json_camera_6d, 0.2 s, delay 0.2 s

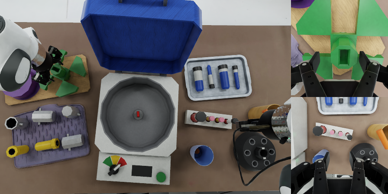R 317 87 579, -2 15 99, 100 -7 3, 46. L -366 -104 766, -2 17 98, 40 -90 17, 74. Camera 851, 2 -16 -99
{"right": {"position": [0.317, 0.087, 0.579], "rotation": [-0.070, -0.986, 0.152, 0.997, -0.066, 0.029], "gripper": 0.046}, "left": {"position": [-0.366, -0.104, 0.766], "rotation": [-0.917, -0.395, 0.051, 0.398, -0.902, 0.167], "gripper": 0.074}}

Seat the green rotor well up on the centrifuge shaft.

{"right": {"position": [0.316, 0.087, 0.579], "rotation": [-0.070, -0.986, 0.152, 0.997, -0.066, 0.029], "gripper": 0.046}, "left": {"position": [-0.367, -0.109, 0.772], "rotation": [-0.915, -0.400, 0.047, 0.402, -0.902, 0.157], "gripper": 0.074}}
